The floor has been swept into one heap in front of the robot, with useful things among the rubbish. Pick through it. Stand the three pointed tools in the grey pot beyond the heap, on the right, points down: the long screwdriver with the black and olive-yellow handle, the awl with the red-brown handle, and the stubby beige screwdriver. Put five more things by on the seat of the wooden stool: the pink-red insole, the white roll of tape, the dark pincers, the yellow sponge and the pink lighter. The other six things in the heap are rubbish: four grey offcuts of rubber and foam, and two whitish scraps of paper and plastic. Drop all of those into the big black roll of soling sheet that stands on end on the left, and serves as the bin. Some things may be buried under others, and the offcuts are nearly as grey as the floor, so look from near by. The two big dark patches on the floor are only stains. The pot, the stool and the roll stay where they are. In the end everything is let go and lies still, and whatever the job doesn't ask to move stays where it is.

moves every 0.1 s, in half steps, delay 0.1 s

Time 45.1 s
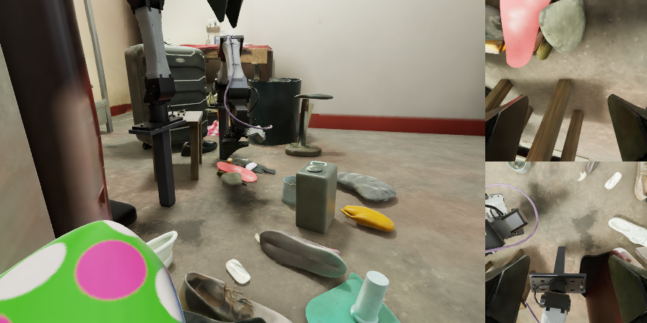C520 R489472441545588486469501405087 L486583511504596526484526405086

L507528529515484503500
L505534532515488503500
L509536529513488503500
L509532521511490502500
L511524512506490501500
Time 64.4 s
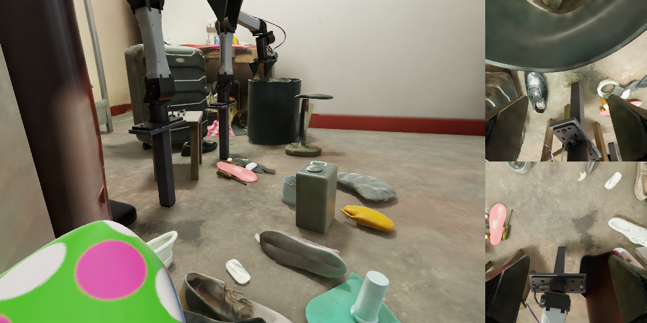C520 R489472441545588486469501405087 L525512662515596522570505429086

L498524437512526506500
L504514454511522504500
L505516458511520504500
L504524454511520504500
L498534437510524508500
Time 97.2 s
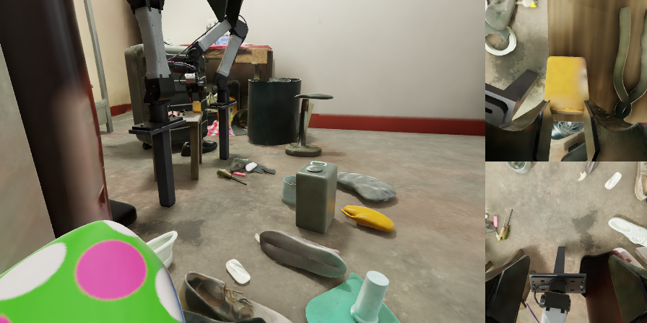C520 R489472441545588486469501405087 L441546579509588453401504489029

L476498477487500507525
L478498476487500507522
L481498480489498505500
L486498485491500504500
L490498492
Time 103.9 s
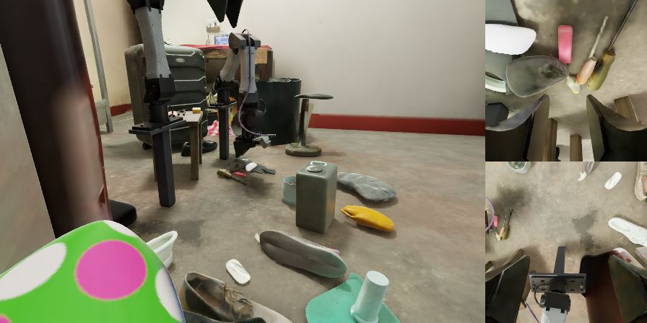C520 R489472441545588486469501405087 L495598542499600501455501411040

L509578502500506498500
L509566496497504497500
L510560490495504497500
L509548488495502497500
L506542492
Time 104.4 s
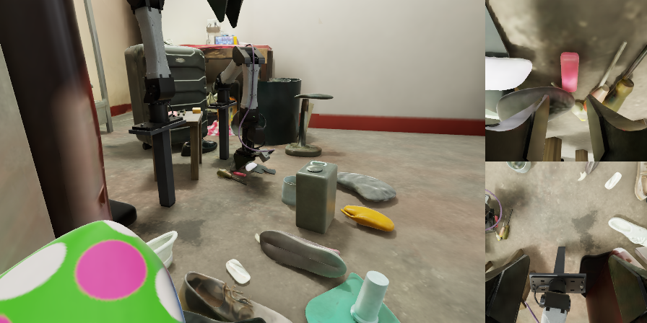C520 R489472441545588486469501405087 L496614544498600503453502412040

L505524497
L504510499
hold
hold
hold
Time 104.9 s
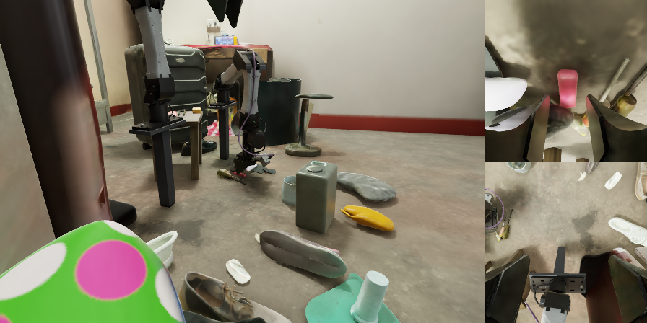C520 R489472441545588486469501405087 L496619543499600502452501412040

hold
L500508500
L500516500
L500522502
L498526502
L498518502
L500510502
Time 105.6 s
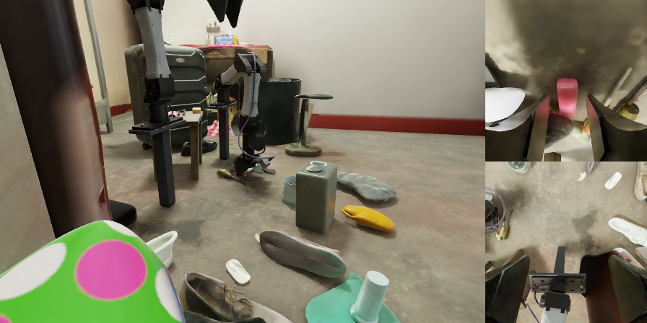C520 R489472441545588486469501405087 L496622543499600502452501412040

L500502500500500498460
L500502500500500498460
L500502502500500500479
L499502504502500500482
L499502504502500500482
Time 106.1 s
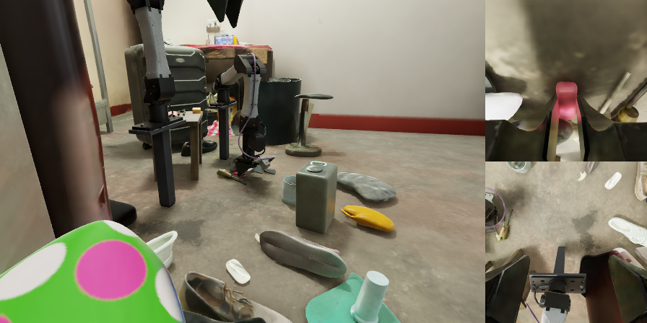C520 R489472441545588486469501405087 L496622542499600501452500412018

L501502504502500500482
L506494499
L513486493
L515464493
L515442493
L511412493
L508386492
L507368494
L502364502
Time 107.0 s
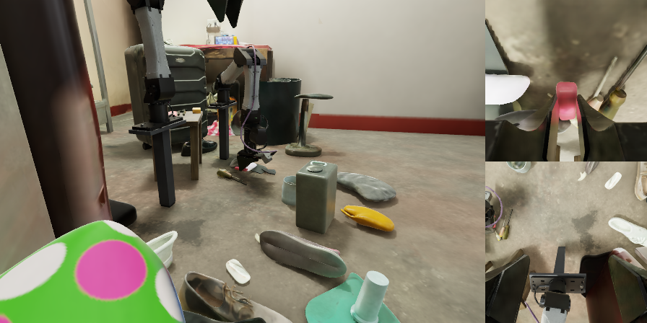C520 R489472441545588486469501405087 L498613540499600500452500412018

L498400511
L495438515507500503490
L493470522509500502490
L490480527509500504490
L494480520507500503490
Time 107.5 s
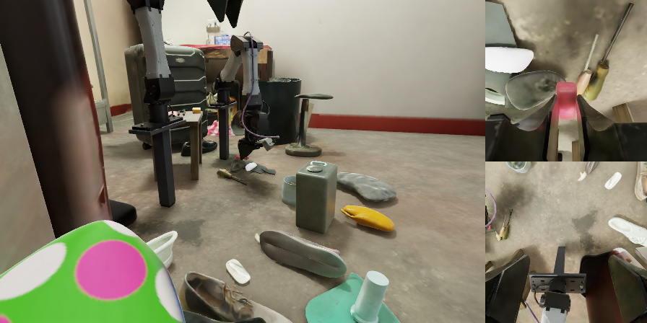C520 R489472441545588486469501405087 L499600539500600499452499412018

L497480515
L498482509
L502484500
L503490495
L502496498
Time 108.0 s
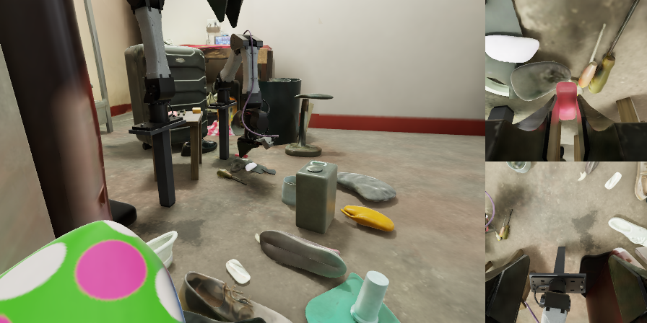C520 R489472441545588486469501405087 L498598541498600502452501412018

hold
hold
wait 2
L496470501500502500490
L492440502500506500490
L470408511498518500490
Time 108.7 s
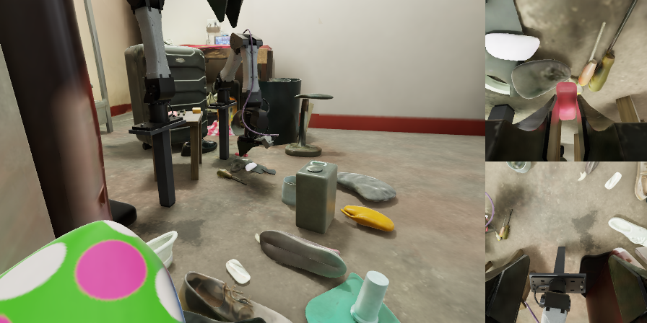C520 R489472441545588486469501405087 L498596541498600502452501412018

L450394516498530500490
L425392532500542502490
L411398541505550503490
L410398545505552505490
L412398545507550505490
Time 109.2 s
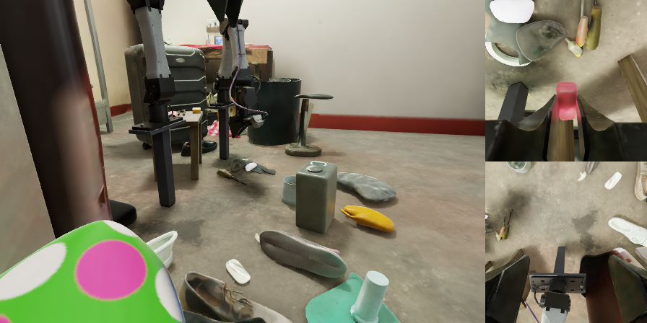C520 R489472441545588486469501405087 L488574544500600498435498424018

L410396547507550505490
L407398550509550504490
L402404557512550506490
L399410562513550505490
L404430555513544503490
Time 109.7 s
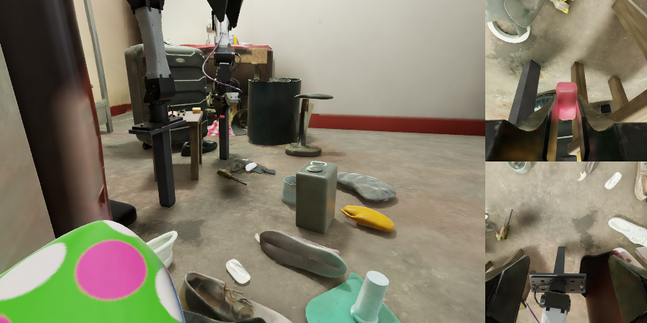C520 R489472441545588486469501405087 L471552550500600496413498451018

L411444541509540502490
L419454525506532501490
L415466513502528502490
L410472509500524500490
L417480505498520500490
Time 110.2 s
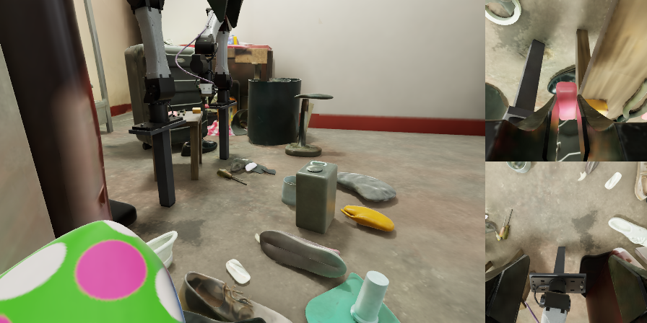C520 R489472441545588486469501405087 L455544559500600502402500480018

L428500500498514500490
L442518497500508500490
L450528495500506498490
L462536486
L470536478494498501490
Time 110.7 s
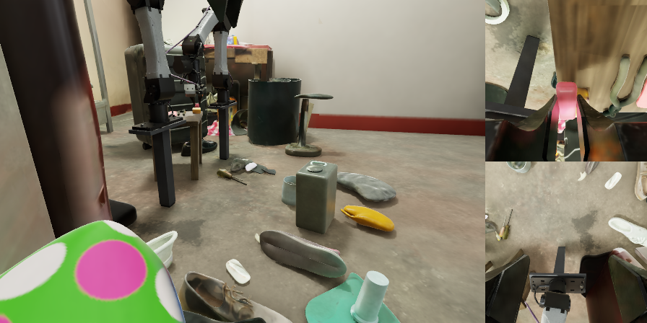C520 R489472441545588486469501405087 L444544564502600504400502493018

L480536476495496503490
L484536483497496503490
L487536489
L487534489
L487534487
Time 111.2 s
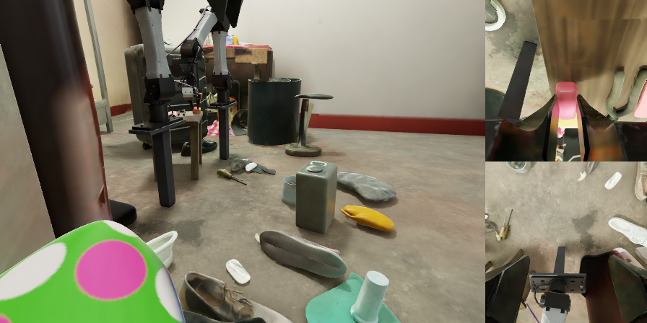C520 R489472441545588486469501405087 L443548562501600503400501494018

L487534487
L487530489
L488524491
L488520491498496500514
L488518491498496500512
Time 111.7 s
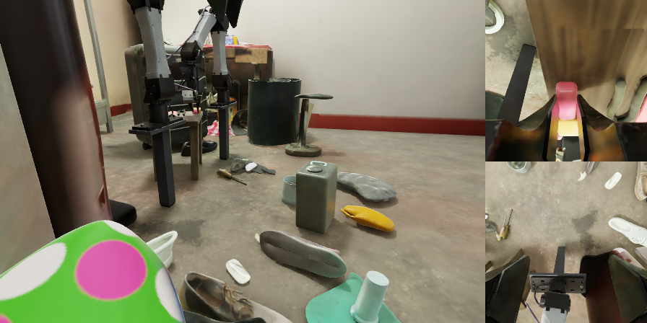C520 R489472441545588486469501405087 L443551562501600502400501494018

L488518492498496500511
L490518492
L490514494
L493508495
L495504497
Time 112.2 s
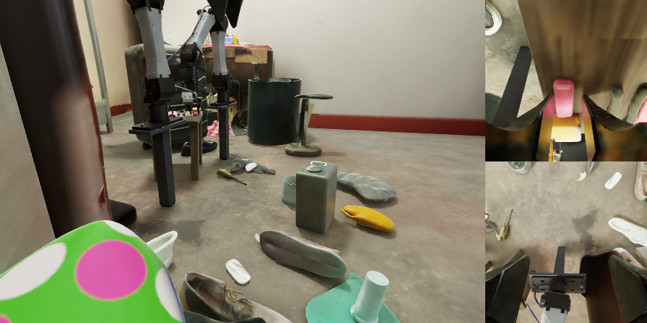C520 R489472441545588486469501405087 L442552561501600502400501492030

hold
hold
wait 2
L502470502
L502440500
L524420497502506502500
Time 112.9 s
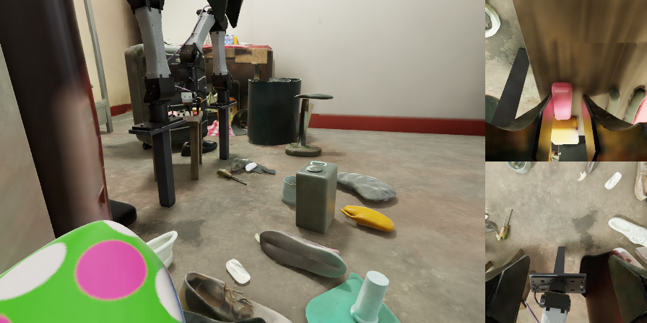C520 R489472441545588486469501405087 L441553561501600502400501491030

L544402488501512504500
L569436488504516507520
L583476497508522506520
L583508505512526508513
L580524510510532508500
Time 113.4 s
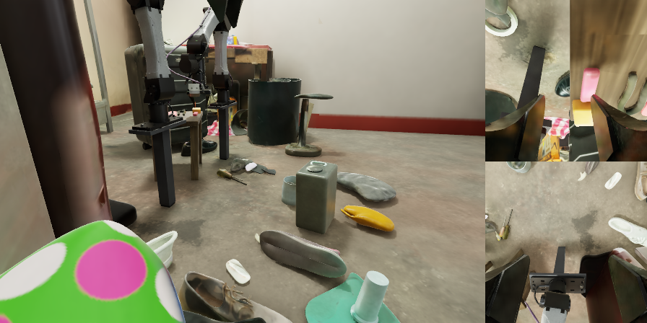C520 R489472441545588486469501405087 L452544558501600501400501494049

L575534505509532510500
L571540496507532513500
L569542486505532513500
L570544482501532514500
L570544482499532515500
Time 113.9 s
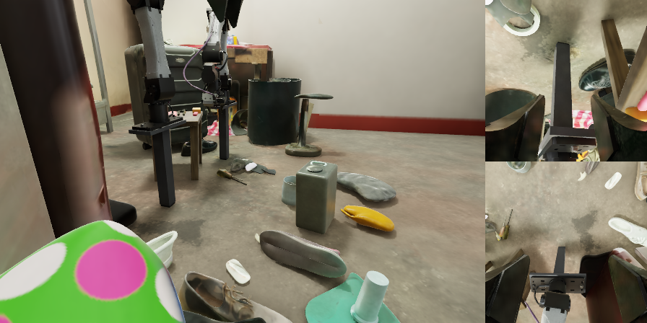C520 R489472441545588486469501405087 L468552559499600510400499505049

L570546484499532515500
L570546484499532515500
L568546482499532515500
L569546480497530515500
L572546473495530513500
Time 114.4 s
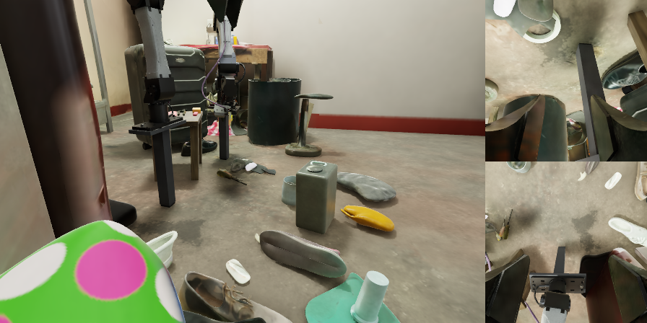C520 R489472441545588486469501405087 L483562559496599516402493517049

L574544465493530514500
L577544460492530512500
L579544461492530512500
L581542467494528510500
L582544471496528509500
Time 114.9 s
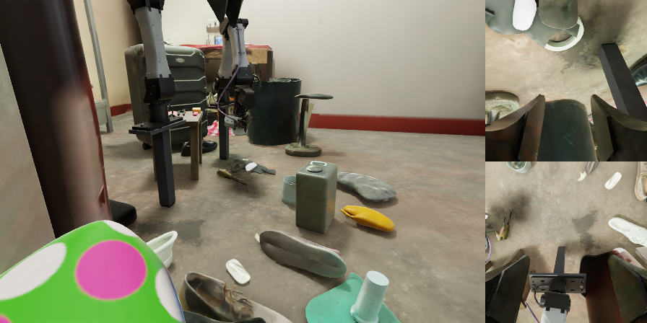C520 R489472441545588486469501405087 L496573557491598519405486529049

L580546473495528507500
L577546476497526507500
L560532484497522505500
L542530488497518505500
L527530494497514503500
